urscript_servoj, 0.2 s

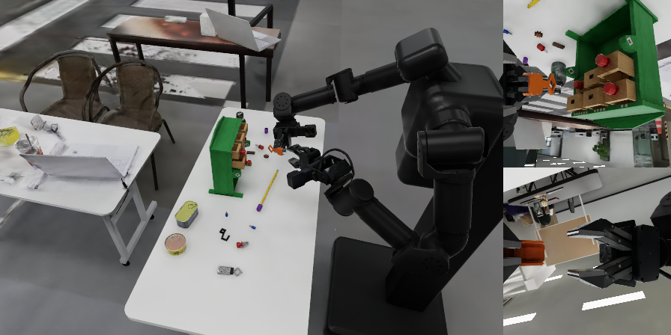R joints -54 -16 59 -30 70 -79 -52, 463 1 237, 4 97 22, 26 -22 94, 9. L joints 15 22 -11 -134 115 15 42, 403 56 266, 71 -62 -34, 25 -23 94, 40. Camera 330 950 1042, 17 -70 -69, -97 -24 0
servoj([-0.9478, -0.2811, 1.0213, -0.5293, 1.2150, -1.3728, -0.9094]) # right
rq_move(233) # right
servoj([0.2688, 0.3838, -0.1915, -2.3428, 2.0028, 0.2664, 0.7363]) # left
rq_move(158) # left

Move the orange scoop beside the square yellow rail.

rq_move(255) # right
servoj([0.2300, 0.3520, -0.2310, -2.3031, 1.9665, 0.2533, 0.7378]) # left
rq_move(160) # left
